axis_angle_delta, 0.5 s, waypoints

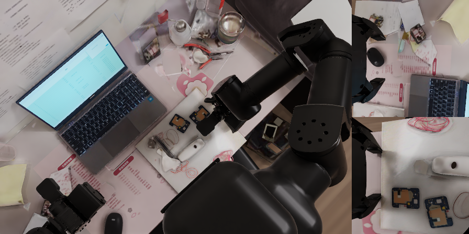R 202 -294 -10, -1 -6 -100, 100 -4 -1, 104. L 290 279 96, 2 0 -100, 3 -100 0, 104. Camera 164 0 1205, 13 -12 -98, -70 -72 0

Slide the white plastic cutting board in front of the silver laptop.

right position: 0.6 7.5 0.0; rotation: 0.85 -0.40 0.35 0.8; gripper: 10.5
left position: 0.0 0.0 0.0; gripper: 10.4
